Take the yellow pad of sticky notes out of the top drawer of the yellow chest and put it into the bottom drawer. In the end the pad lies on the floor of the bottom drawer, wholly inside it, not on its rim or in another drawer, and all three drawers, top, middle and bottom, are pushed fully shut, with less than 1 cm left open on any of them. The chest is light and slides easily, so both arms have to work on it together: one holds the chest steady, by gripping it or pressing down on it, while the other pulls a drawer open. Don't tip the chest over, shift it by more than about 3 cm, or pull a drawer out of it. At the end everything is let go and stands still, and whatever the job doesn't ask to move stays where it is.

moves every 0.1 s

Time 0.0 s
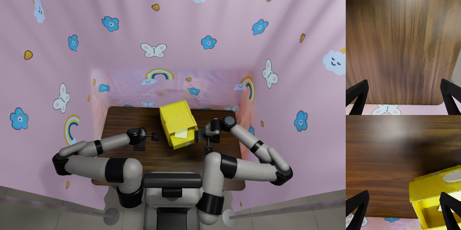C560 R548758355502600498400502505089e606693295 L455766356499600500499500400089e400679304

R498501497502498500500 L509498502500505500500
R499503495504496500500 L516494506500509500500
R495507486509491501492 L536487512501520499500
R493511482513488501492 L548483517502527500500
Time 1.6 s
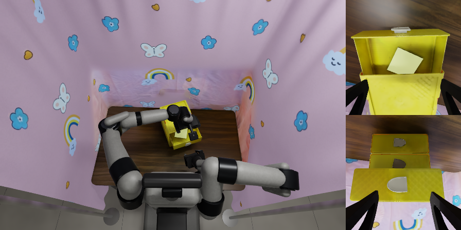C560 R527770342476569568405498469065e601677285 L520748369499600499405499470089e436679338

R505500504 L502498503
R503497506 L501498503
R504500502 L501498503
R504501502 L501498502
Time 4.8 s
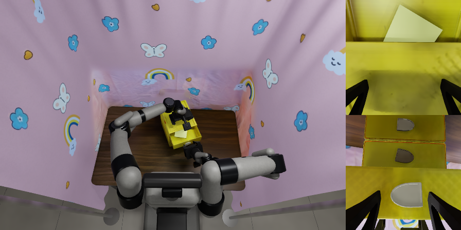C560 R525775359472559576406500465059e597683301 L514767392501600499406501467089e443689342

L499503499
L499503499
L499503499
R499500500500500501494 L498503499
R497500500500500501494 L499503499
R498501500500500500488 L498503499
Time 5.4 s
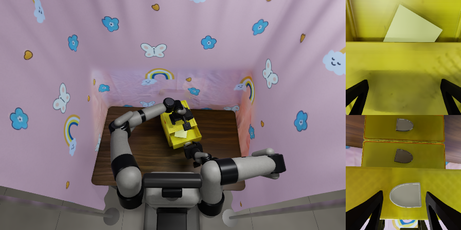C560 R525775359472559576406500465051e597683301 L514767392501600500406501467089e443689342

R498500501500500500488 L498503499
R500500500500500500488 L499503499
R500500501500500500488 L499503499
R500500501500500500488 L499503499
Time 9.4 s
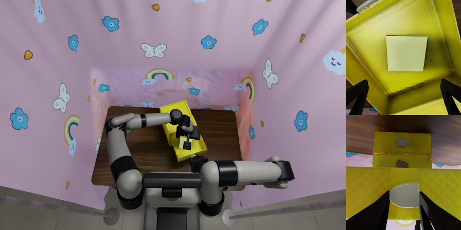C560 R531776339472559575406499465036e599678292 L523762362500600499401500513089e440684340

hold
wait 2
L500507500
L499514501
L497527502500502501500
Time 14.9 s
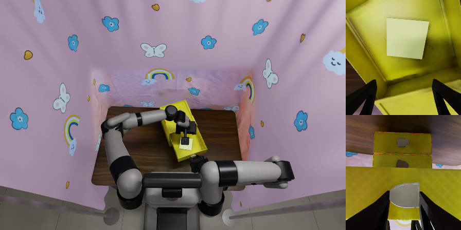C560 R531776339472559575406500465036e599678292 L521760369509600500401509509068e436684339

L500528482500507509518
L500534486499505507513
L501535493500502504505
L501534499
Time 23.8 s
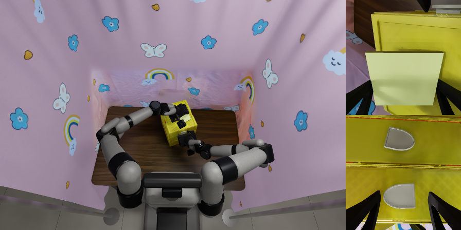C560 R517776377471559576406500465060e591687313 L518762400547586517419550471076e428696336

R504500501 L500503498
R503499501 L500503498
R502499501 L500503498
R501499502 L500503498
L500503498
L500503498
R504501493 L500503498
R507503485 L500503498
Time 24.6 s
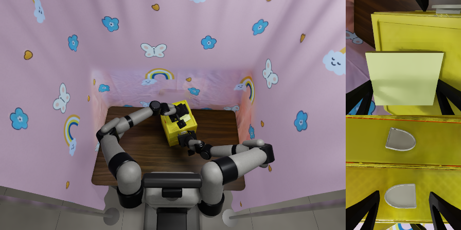C560 R518776376472559576406500465062e592687313 L518762400547586517419550471076e428696336

R508511479499500500500 L500503498
R508518479497500500500 L500503498
R505537487494500498500 L500503498
R504553495491500497500 L500503498
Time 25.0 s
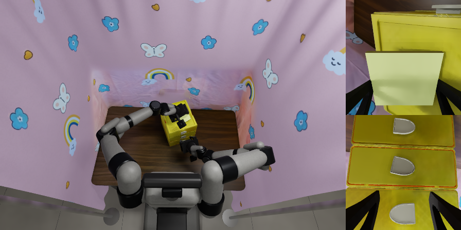C560 R522786370474563573406500466062e592691312 L518762400547586517419550471076e428696336

R501561499489500496500 L500503498
R495556498489499497500 L500503498
R495543497492499498500 L500503498
R496530497494499499500 L500503498
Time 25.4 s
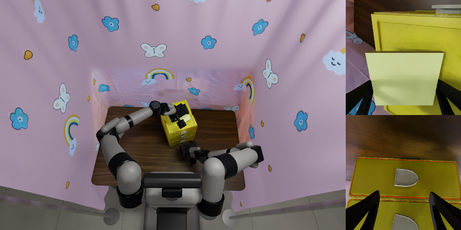C560 R522806370477573565406501466062e588702317 L518762400547586517419550471076e428696336

R497514499497499500500 L500503498
R498505501 L500503498
L500503498
L500503498
L500503498
L500503498
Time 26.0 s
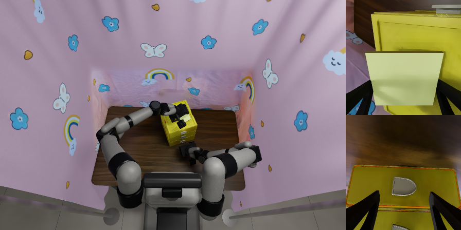C560 R521808370477574563406500466062e587704318 L518762400547586517419550471076e428696336

L500503498
L500503498
L500503498
L500503498
R499503504 L500503498
R497507507 L500503498
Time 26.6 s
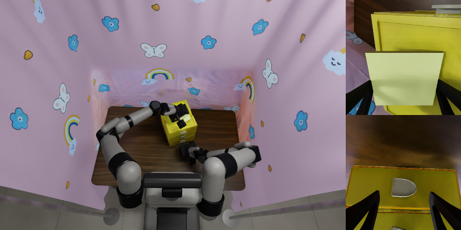C560 R521809371477574563406500465062e586705318 L518762400547586517419550471076e428696336

R495511511 L500503498
R493514512 L500503498
R494510511 L500503498
R494504509 L500503498
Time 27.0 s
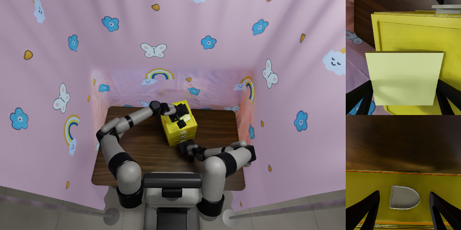C560 R519813376477574563406500465062e583709320 L518762400547586517419550471076e428696336

R496501507 L500503498
R497500507 L500503498
R499501503499500500494 L500503498
R499500502500500501494 L500504498
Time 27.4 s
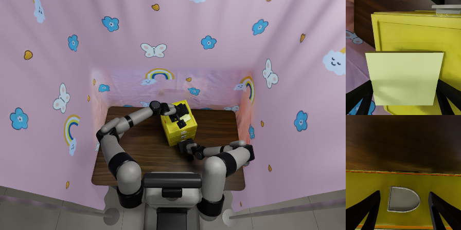C560 R519814378477575563406500465060e582710321 L518762400547586517419550471076e428696336

R499498502501500501488 L500503498
R498498501500500500488 L500503498
R499499501500500500488 L500503498
R499498502501500500488 L500503498
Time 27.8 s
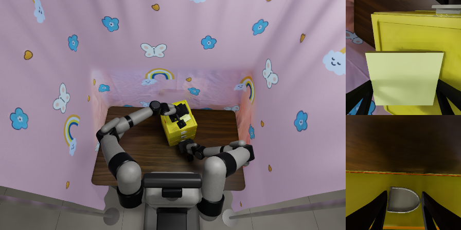C560 R519814378477575562406500465040e582710321 L518762400547586517419550471076e428696336

R499498502501500500488 L500503498
R500499501500500500488 L500503498
R499499500500500500489 L500503498
R499500500500500500494 L500503498
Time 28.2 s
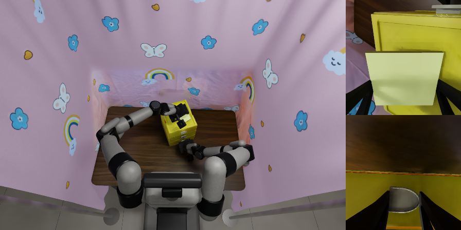C560 R519814378477575562406500465036e582710321 L518762400547586517419550471076e428696336

R500500500500500500494 L500503498
R501499496500500500494 L500503498
R502500492500500500504 L500503498
R508500477 L500503498
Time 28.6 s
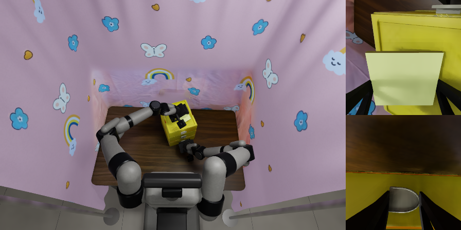C560 R519814376477575562406500465036e583709320 L518762400547586517419550471076e428696336

R511499464 L500503498
R514499458 L500503498
R515499459 L500503498
R515499458 L499503498
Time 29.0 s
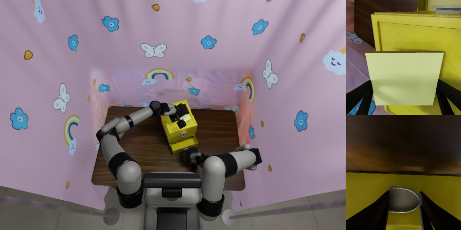C560 R524814361476575562406500465036e588707315 L519762400547586517419550471076e429696336

R515498458 L499503498
R512498467 L499503498
R509498477 L499504498
R504499488 L499503498
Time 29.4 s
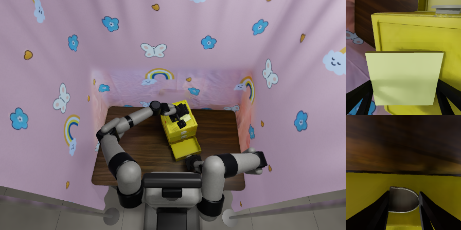C560 R528814350476575562407500464036e591705311 L519762400548586517419551471076e429696336

R501499494 L499503498
R500499498 L499503498
R500498499 L499504498
R500498498 L499503498
R500499498 L499503498
R500499498 L499503498
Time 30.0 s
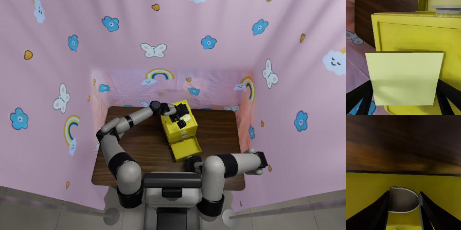C560 R529814349476575562407500464036e591705310 L519762400548586517419551471076e429696336

L499503498
L499503498
L499503498
L499503498
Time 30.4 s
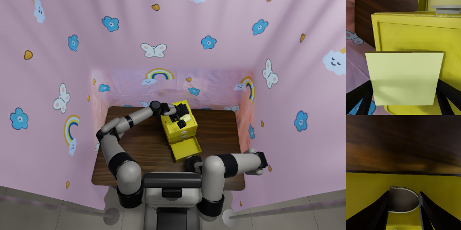C560 R529814348476575562406500465036e591705310 L519762400548586517419551471076e428696336

R499499500500500501531 L499495498
R499499500500500501531 L499487498
R501502500500500499521 L503484481497500506500
R503503500 L507482464496500510500
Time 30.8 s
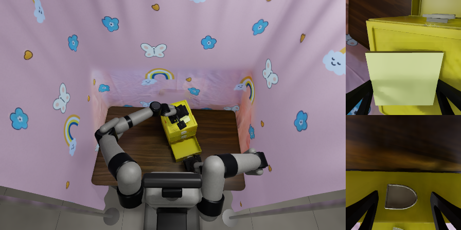C560 R528813349476574563406499465065e591705310 L517762397543589515417546468076e427694336

R504502495 L514483448496502513500
R506501490 L514488442495501516500
R510502480 L512494441494501517500
R512502472e504496494 L513494444495501516500
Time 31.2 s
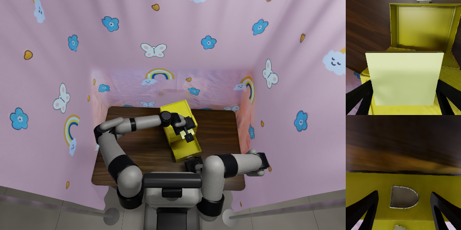C560 R530813346476573564406500465065e592704309 L521760374523597507409524466076e429687335

R509502473 L512513462496501512500
R507501482 L508533478497501510500
R504498497 L501552494497500509500
L500558500497500507500
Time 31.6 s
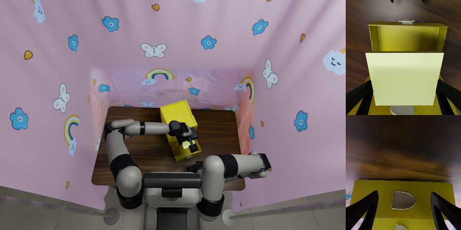C560 R533813338476574563406500465065e593704307 L523776363505600502406506466076e438692339

L503558502498500505500
L505558499498501504500
L506553499
L506549500
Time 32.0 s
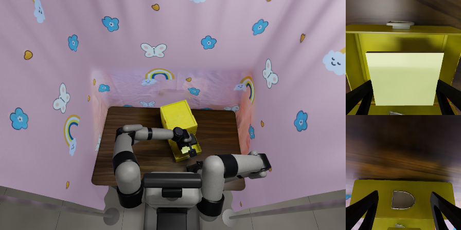C560 R533813338476574563406500465065e593704307 L523797363499600500406499465076e445704340

L505547499
L504547499
L504533499
L505519499
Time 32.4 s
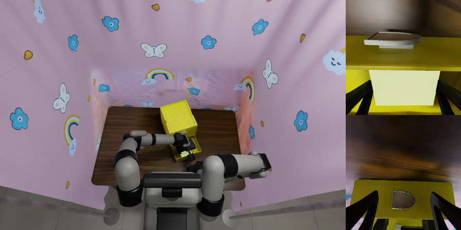C560 R533813338476574563406500465065e593704307 L522818362499600499406499465076e451716338

L505509502
L505506504
L502502503
L503498504
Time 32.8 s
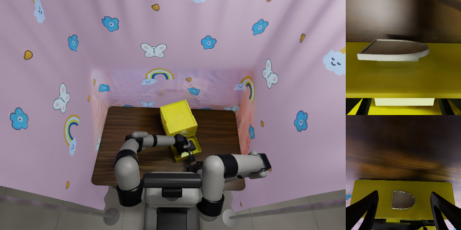C560 R533813338476574563406500465065e593704307 L523821362499600499406499466076e453718337

L503496504
L503497504
L503497503
L502497504
L502497503
L501497502
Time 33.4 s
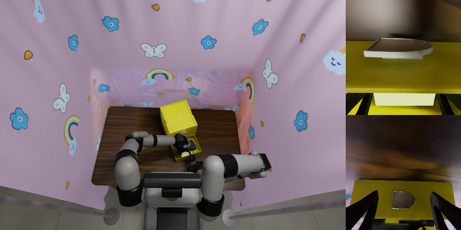C560 R533813338476574563406500465065e593704307 L524820362500600499406500466076e453718337

L501498501
hold
L500500501500500501514
L500499501500500501514
L500499500500500500510
